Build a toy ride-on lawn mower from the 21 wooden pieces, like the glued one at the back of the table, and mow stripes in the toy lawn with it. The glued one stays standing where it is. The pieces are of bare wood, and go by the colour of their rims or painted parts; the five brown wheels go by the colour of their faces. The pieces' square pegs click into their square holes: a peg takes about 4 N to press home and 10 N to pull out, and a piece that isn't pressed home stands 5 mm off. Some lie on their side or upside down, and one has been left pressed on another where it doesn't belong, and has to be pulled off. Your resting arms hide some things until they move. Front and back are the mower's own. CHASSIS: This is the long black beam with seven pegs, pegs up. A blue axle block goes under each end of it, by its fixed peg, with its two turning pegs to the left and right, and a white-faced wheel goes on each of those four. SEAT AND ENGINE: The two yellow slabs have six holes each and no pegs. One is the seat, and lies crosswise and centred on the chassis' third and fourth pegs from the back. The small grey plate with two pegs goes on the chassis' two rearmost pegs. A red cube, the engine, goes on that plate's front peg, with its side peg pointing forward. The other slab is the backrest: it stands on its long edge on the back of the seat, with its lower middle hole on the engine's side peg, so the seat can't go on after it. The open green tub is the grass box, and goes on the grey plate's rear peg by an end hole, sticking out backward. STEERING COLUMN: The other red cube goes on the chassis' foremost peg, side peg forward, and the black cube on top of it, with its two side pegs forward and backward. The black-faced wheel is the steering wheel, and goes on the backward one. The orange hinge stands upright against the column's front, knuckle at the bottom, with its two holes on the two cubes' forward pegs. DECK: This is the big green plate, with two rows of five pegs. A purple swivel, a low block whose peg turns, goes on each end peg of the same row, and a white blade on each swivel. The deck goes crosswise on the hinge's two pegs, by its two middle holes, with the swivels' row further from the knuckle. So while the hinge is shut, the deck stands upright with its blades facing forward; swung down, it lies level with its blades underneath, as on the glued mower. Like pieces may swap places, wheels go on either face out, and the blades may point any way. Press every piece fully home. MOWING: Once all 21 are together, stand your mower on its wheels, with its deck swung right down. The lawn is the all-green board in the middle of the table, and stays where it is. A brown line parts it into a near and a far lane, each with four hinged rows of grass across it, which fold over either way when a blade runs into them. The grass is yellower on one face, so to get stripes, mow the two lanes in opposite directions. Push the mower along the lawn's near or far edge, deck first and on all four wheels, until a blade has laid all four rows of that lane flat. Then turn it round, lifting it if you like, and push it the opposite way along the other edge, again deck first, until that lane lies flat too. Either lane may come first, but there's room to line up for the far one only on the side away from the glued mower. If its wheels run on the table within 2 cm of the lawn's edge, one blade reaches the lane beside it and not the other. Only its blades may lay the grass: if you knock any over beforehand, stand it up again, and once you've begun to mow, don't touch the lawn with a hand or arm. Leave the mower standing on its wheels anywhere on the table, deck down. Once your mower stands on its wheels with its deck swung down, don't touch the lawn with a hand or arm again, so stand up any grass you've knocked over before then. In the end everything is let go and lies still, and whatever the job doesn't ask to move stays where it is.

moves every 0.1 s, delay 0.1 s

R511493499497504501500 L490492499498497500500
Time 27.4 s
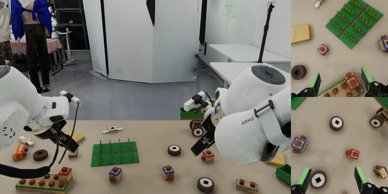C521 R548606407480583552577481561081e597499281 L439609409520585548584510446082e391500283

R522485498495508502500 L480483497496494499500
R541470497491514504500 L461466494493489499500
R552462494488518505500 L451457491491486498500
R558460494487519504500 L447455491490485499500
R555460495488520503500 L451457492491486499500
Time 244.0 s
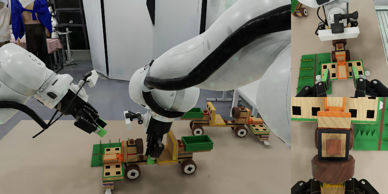C521 R502621411475597496486501599032e554515307 L468591407569571509514499401046e396501293

R475504498 L474500495
R476504498 L476499496
R478505498 L477499496
R485503499 L483498496
R489502500 L488497497
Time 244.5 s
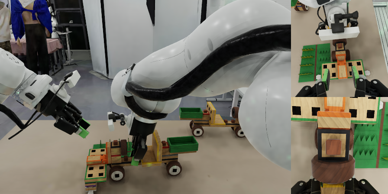C521 R491621410475597496486501599032e549517307 L457591406569571509514499401046e394500289

R495502500 L495498498
R498502501 L498500499
R501502501
R501502501
R501502501
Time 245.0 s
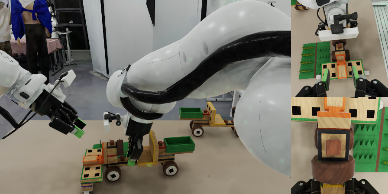C521 R489621409475597496486501599032e548518307 L455591405569571509513499401046e394500288

R501502501
R500502501
R500502501
R500502501
R501502501
R501502501
R501502501500500499514
R501502501500500499509
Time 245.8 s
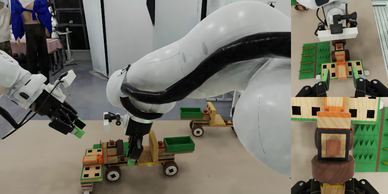C521 R489621409475597495486501599032e548518307 L455591405569571509513499401046e394500288

R503495501500500499509 L502499500497497501500
R503485501 L504498500494494502500
R509461500 L509496501486485505500
R515446499 L513494502478477508500
R525439496 L516493503476472511500
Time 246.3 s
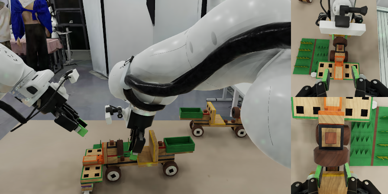C521 R492612410476597496487501599041e552516306 L457590405565575508530485406046e395500287

R532443492 L515494504478473510500
R521469493 L509497504486481507500
R529481489 L510496503486479508500
R543486487 L510495503483473509500
R534486488e549483494 L510495502487481508500
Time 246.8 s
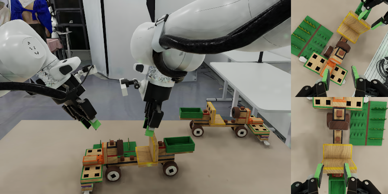C521 R509591407478597496487501599041e573506303 L464587406549587507573463442046e398500290

R532488488 L512494504487478508500
R523501493 L502499503491484505500
R540502484 L511495503489479508500
R561497485 L513495502486471509500
R542495489 L509496504491479509500
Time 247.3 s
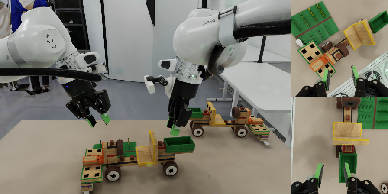C521 R526588402476597495487502599041e602502305 L469585406539592505590463476046e400501294

R538497487e549510489 L512494504491478508500
R544501484501499497500e543512484 L510497502489468509500
R567496480 L515496503489466512500
R546495487 L512497504493478508500
R536497488 L509502504494477509500
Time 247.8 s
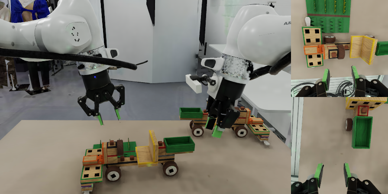C521 R554586396475597495487502599041e634508298 L476583407522598503593478529046e403503303

R538496486 L510505504493467511500
R549492486 L518508503495462514500
R539492488 L518507505496462513500
R510499495e512509495 L514508505498462513500
R498500499e502502503 L515507505499462514500
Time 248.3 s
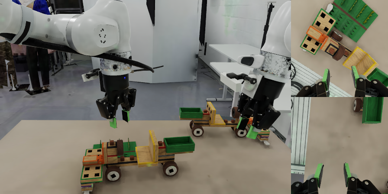C521 R573583390475597495487501599041e646515287 L483586408502600500560499580046e409508315

R498500500 L516516505501464514500
L515524505502466513500
L512542505504470511500
L510552504504473510500
L507544503504481507500
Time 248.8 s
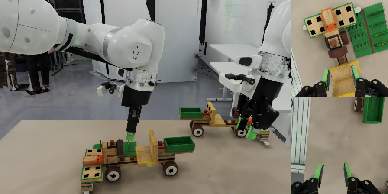C521 R572584390476597495486501599041e646515288 L491601409480598497501504600046e419517328

L504528505503489505500
L500507504502495502500
L499501502
L499500502
L499500502
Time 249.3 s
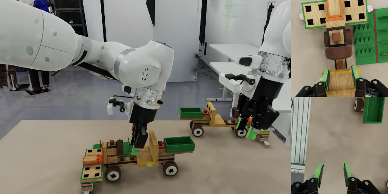C521 R572584390476597495486501599041e647515288 L492611410475597497487500599046e424522331

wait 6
L497509499
L494519499
L494524499
L495521500
L496513499
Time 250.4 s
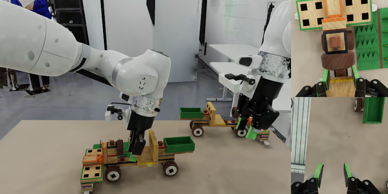C521 R572584390476597495486501599041e647515288 L490618409475597496487501599046e424522332

L497510499
L498506500500500501460
L499502500500500501460
L500500501500501500460
L500499500501501500468
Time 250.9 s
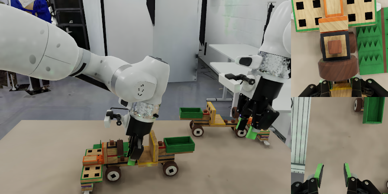C521 R572584390476597495486501599041e647515288 L489622409475597496487501599032e424522333

L500499500501500500469
L500499500501500500469
hold
hold
L497490502499503499490
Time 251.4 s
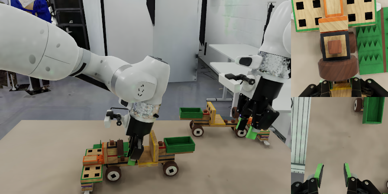C521 R572584390476597495486501599041e647515288 L489622409475597496487500599032e424522332

L495480503499505499490
L484465509496515497490
L475458513494526495490
L465459520493533493490
L461463522492538492490
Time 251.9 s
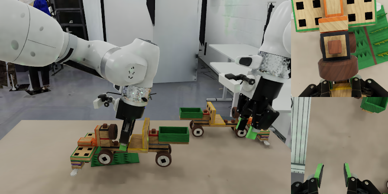C521 R572584390476597495486501599041e647515288 L479606415480598498524506597032e417517329

L462467521493539492490
L463468522494540492490
L462476521496540493490
L463485521497540493490
L464495522498539492490
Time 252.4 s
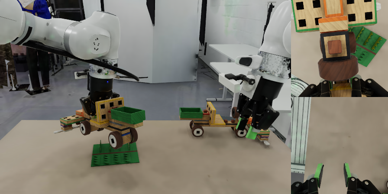C521 R572584390476597495486501599041e647515288 L459592427491600500584507554032e407512325

L463498522498539492490
L463499522499540493490
L464498522501540493490
L465498522502540492490
L463499522503540493490
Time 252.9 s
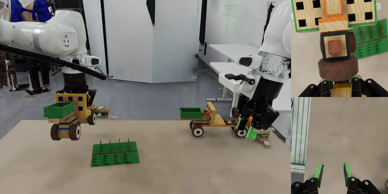C521 R572584390476597495486501599041e647515288 L441592438503600501599497489032e400511325

L463509522504540493490
L464519523505540493490
L464531524505540493490
L463535525507540493490
L464536524508539493490
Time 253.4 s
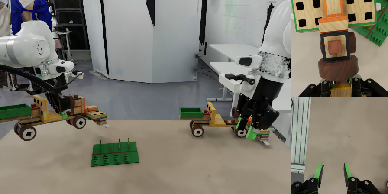C521 R572584390476597495486501599041e647515288 L418604450516599502559492419032e390514331

L465535524509538493490
L473530519507529495490
L482525515505521496490
L495515507503511498490
L500510504501503499490
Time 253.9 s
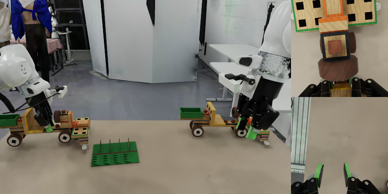C521 R572584390476597495486501599041e647515288 L404620458524597503514500401032e382521339

L502505502
L502503501
hold
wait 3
L503501501
L506503500
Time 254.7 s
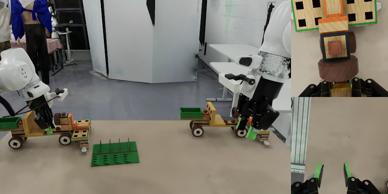C521 R572584390476597495486501599041e647515288 L405622458524597503514500401032e382522340

L515503501
L523503502
L531503504
L534503504
L536503504
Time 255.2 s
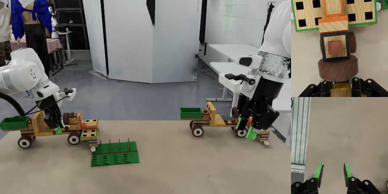C521 R572584390476597495486501599041e647515288 L415622460525597504514500401032e385523342

L536503505
L537503505
L536503505
L536503505
L536503505
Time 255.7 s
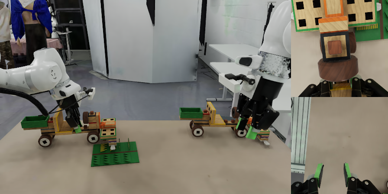C521 R572584390476597495486501599041e647515288 L435622462525597504514501401032e391526345

L535503505
L534503504
L528503504
L525503503
L516502502
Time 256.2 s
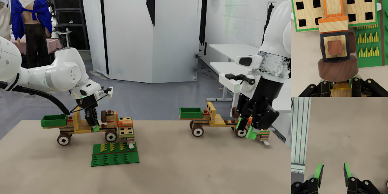C521 R572584390476597495486501599041e647515288 L452622465525597504514501401032e398531349

L511500501
L503501500
hold
hold
hold
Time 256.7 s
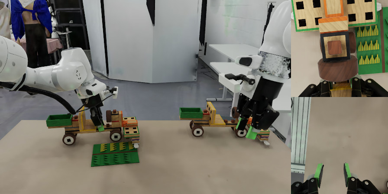C521 R572584390476597495486501599041e647515288 L456622465525597504514500401032e400533351

L500501500500500501514
L500500500500500501509
L498492500500500501509
L496484499
L489462497
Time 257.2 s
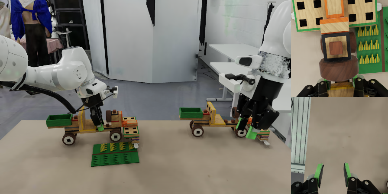C521 R572584390476597495486501599041e647515288 L455619466524597504514501401040e400531349

L484446494
L472439488
L466444483
L461453480
L459456478
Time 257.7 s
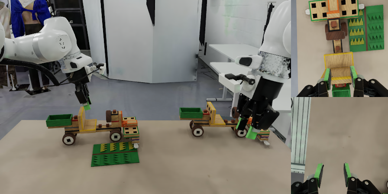C521 R572584390476597495486501599041e647515288 L443593461523597504515501401040e397522341

L469469482
L480480488
L495495495
L499499498
hold
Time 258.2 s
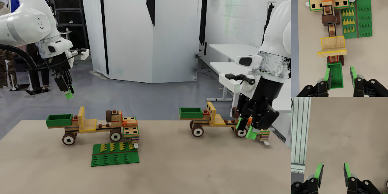C521 R572584390476597495486501599041e647515288 L431581455523597504515501401040e393515333

hold
hold
hold
hold
hold
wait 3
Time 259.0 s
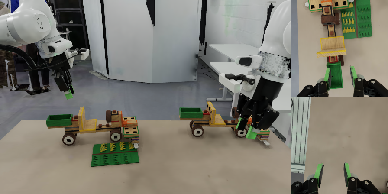C521 R572584390476597495486501599041e647515288 L431581455524597504514500401040e393515332

hold
hold
hold
hold
hold
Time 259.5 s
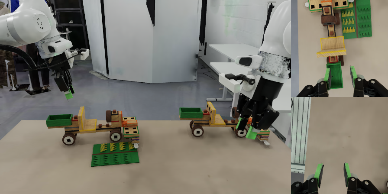C521 R572584390476597495486501599041e647515288 L431581455524597504514500401040e393515332

hold
hold
hold
hold
hold
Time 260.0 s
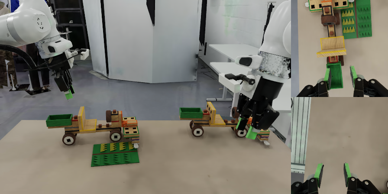C521 R572584390476597495486501599041e647515288 L431581455524597504514500401040e393515332

done
